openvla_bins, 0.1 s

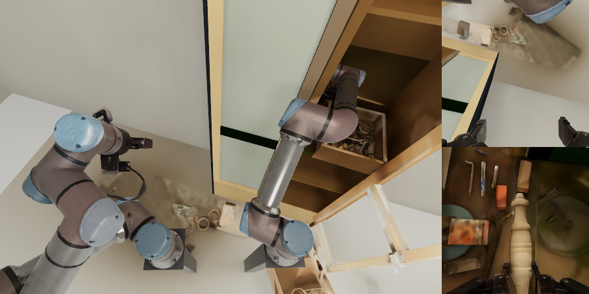R 455 -249 1310, -16 66 74, -95 -30 6, 28. L -287 -6 751, -2 7 100, -100 0 -2, 87. Camera 1062, 1 -52 -86

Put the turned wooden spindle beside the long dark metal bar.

128 131 131 128 128 129 1 128 128 128 128 128 128 254
